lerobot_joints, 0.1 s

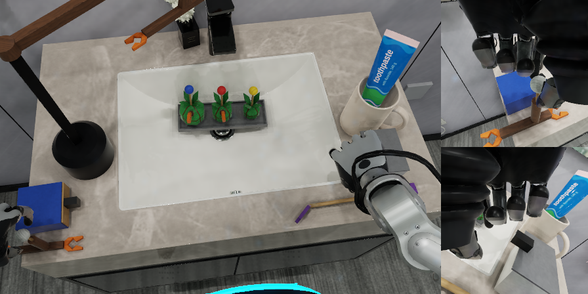R joints -22 -72 32 -35 -51 27 44, 300 -206 82, 15 -30 -94, -95 -30 -6, 37, tips -11 -72 150, -12 -124 147, 6 -80 107, 19 -83 99, 33 -86 91. L joints 32 85 34 4 11 -32 -28, 231 323 93, -2 -8 -100, 98 -21 0, 33, tips -7 70 147, -9 118 145, 7 78 106, 19 80 98, 33 85 91. Camera 76 30 669, 44 -4 -90, -8 -100 0
{"right_j1.pos": -21.6, "right_j2.pos": -72.0, "right_j3.pos": 31.8, "right_j4.pos": -34.7, "right_j5.pos": -51.3, "right_j6.pos": 27.4, "right_j7.pos": 44.5, "right_grip.pos": 45, "right_thumb_x.pos": -11.4, "right_thumb_y.pos": -72.5, "right_thumb_z.pos": 149.6, "right_index_x.pos": -12.2, "right_index_y.pos": -123.6, "right_index_z.pos": 146.7, "right_middle_x.pos": 5.9, "right_middle_y.pos": -80.4, "right_middle_z.pos": 106.7, "right_ring_x.pos": 19.4, "right_ring_y.pos": -83.0, "right_ring_z.pos": 98.6, "right_little_x.pos": 33.2, "right_little_y.pos": -86.4, "right_little_z.pos": 91.3, "left_j1.pos": 32.1, "left_j2.pos": 84.8, "left_j3.pos": 33.9, "left_j4.pos": 4.3, "left_j5.pos": 11.1, "left_j6.pos": -32.3, "left_j7.pos": -28.2, "left_grip.pos": 40, "left_thumb_x.pos": -6.7, "left_thumb_y.pos": 70.2, "left_thumb_z.pos": 147.5, "left_index_x.pos": -9.2, "left_index_y.pos": 118.1, "left_index_z.pos": 145.0, "left_middle_x.pos": 6.7, "left_middle_y.pos": 77.7, "left_middle_z.pos": 106.0, "left_ring_x.pos": 19.0, "left_ring_y.pos": 80.1, "left_ring_z.pos": 97.9, "left_little_x.pos": 32.9, "left_little_y.pos": 84.8, "left_little_z.pos": 90.7}

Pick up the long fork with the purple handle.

{"right_j1.pos": -12.9, "right_j2.pos": -64.8, "right_j3.pos": 30.6, "right_j4.pos": -39.6, "right_j5.pos": -48.9, "right_j6.pos": 40.0, "right_j7.pos": 44.7, "right_grip.pos": 39, "right_thumb_x.pos": -10.9, "right_thumb_y.pos": -73.8, "right_thumb_z.pos": 149.4, "right_index_x.pos": -11.9, "right_index_y.pos": -122.4, "right_index_z.pos": 146.6, "right_middle_x.pos": 5.9, "right_middle_y.pos": -80.4, "right_middle_z.pos": 106.7, "right_ring_x.pos": 19.4, "right_ring_y.pos": -83.0, "right_ring_z.pos": 98.6, "right_little_x.pos": 33.2, "right_little_y.pos": -86.4, "right_little_z.pos": 91.3, "left_j1.pos": 32.1, "left_j2.pos": 84.8, "left_j3.pos": 33.9, "left_j4.pos": 4.3, "left_j5.pos": 11.1, "left_j6.pos": -32.3, "left_j7.pos": -28.2, "left_grip.pos": 44, "left_thumb_x.pos": -6.7, "left_thumb_y.pos": 70.2, "left_thumb_z.pos": 147.5, "left_index_x.pos": -9.0, "left_index_y.pos": 117.4, "left_index_z.pos": 144.9, "left_middle_x.pos": 6.7, "left_middle_y.pos": 77.7, "left_middle_z.pos": 106.0, "left_ring_x.pos": 19.0, "left_ring_y.pos": 80.1, "left_ring_z.pos": 97.9, "left_little_x.pos": 32.9, "left_little_y.pos": 84.9, "left_little_z.pos": 90.7}
